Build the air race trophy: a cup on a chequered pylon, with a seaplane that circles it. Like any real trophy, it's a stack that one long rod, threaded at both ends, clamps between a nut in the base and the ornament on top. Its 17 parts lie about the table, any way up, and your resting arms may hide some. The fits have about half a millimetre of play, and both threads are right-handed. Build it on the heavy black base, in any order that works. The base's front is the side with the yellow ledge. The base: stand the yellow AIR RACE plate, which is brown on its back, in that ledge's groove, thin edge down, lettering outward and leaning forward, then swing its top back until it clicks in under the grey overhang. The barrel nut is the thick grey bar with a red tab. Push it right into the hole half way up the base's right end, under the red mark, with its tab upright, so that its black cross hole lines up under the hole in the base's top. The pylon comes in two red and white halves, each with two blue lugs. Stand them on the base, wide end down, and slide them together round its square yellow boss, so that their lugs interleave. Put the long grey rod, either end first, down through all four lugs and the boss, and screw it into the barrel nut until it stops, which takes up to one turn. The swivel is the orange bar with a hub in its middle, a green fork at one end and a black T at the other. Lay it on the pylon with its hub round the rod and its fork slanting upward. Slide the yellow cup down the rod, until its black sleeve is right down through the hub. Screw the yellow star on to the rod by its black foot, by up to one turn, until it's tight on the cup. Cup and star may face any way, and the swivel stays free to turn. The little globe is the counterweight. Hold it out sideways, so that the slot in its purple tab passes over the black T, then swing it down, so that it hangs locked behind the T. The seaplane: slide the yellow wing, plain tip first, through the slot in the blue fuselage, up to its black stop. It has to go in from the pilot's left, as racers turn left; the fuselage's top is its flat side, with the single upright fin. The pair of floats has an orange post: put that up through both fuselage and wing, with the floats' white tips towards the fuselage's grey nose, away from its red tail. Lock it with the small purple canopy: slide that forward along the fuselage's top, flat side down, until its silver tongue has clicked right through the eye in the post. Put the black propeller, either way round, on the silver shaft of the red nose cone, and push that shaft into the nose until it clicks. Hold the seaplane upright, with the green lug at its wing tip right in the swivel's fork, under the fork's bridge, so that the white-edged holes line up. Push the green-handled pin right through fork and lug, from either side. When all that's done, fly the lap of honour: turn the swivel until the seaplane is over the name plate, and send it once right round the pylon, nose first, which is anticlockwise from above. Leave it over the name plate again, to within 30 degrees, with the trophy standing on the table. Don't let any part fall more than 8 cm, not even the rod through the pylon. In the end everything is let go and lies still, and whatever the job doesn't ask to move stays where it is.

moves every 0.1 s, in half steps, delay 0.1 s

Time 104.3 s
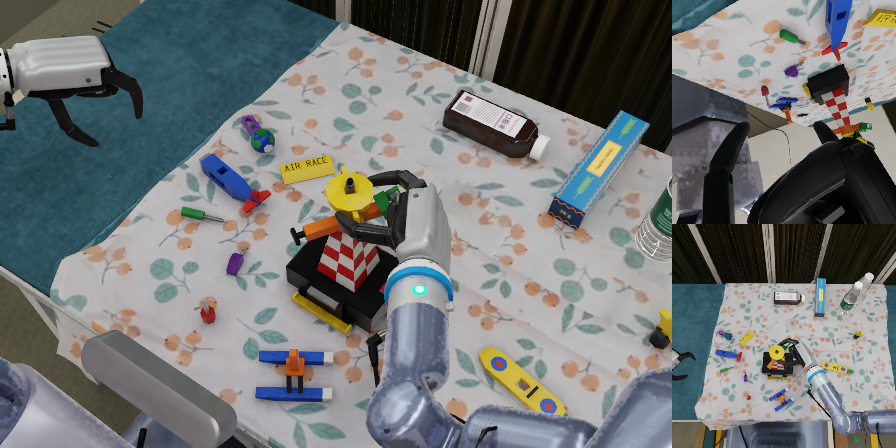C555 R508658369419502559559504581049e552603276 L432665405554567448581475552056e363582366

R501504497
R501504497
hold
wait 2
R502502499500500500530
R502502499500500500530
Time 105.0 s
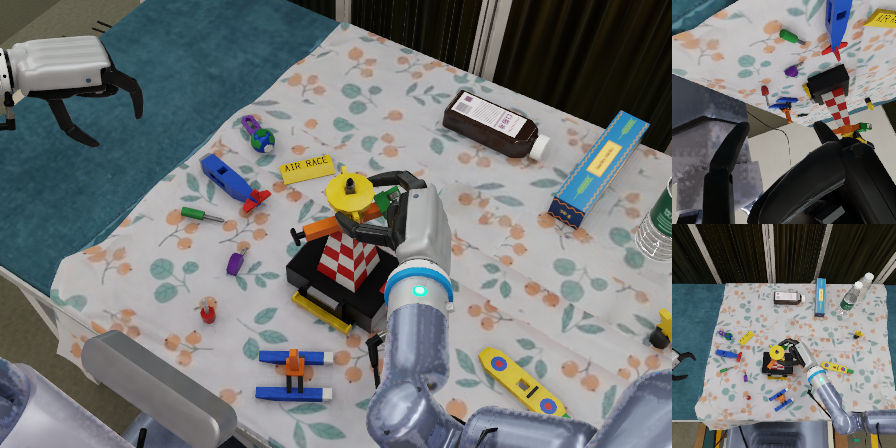C555 R508658369419501559559504581049e552603276 L432665405554567448581475552056e363582366

R500502500500500500522
R499498503500500500507
hold
R499496503
R498496501
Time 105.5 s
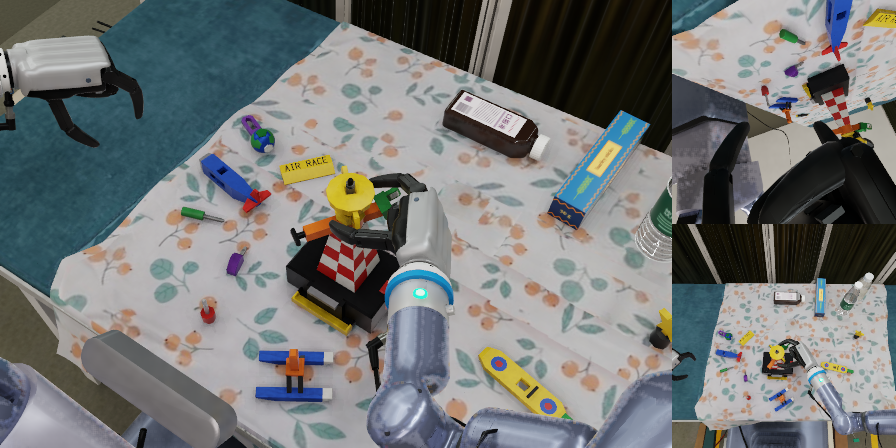C555 R508659368419502559559505581066e553603275 L432665405554567448581475552056e363582366

R510496493
R517496489
R522502486
R511504488
R508504490
R511502491
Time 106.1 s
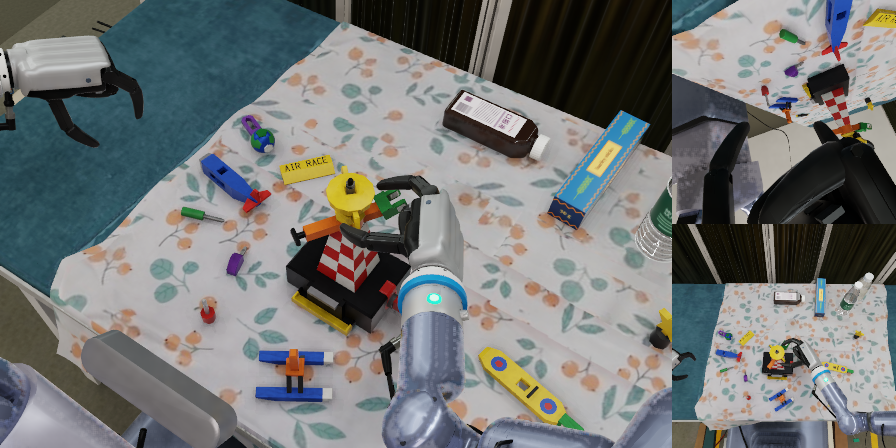C555 R511658366419502559559504581066e554601272 L432665405554567448581475552056e363582366

R514504488
R514504488
R512504489
R509502492
R504502495
